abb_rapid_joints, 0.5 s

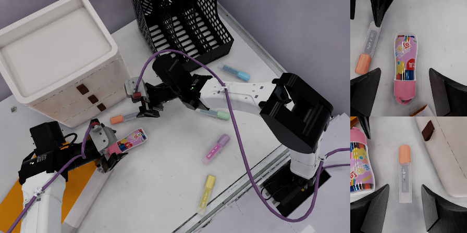R joints 20 121 75 13 -43 -25, 462 -28 69, 35 84 -41, 93 -37 4, 48. L joints -14 123 94 -47 59 75, 400 75 80, -9 -86 -50, -99 10 0, 76. Camera 211 0 753, 22 -16 -96, -60 -80 -1
T_ROB_R: MoveAbsJ [19.8,120.7,75.1,13.1,-42.7,-25.5], vmax, fine, tool0;
T_ROB_R: g_MoveTo 48.0;
T_ROB_L: MoveAbsJ [-14.0,122.9,93.9,-47.3,59.1,74.5], vmax, fine, tool0;
T_ROB_L: g_MoveTo 75.6;

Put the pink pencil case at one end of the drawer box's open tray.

T_ROB_R: MoveAbsJ [20.0,123.7,74.1,16.4,-42.4,-25.7], vmax, fine, tool0;
T_ROB_R: g_MoveTo 48.1;
T_ROB_L: MoveAbsJ [-14.0,125.5,91.8,-43.7,59.1,76.5], vmax, fine, tool0;
T_ROB_L: g_MoveTo 74.8;
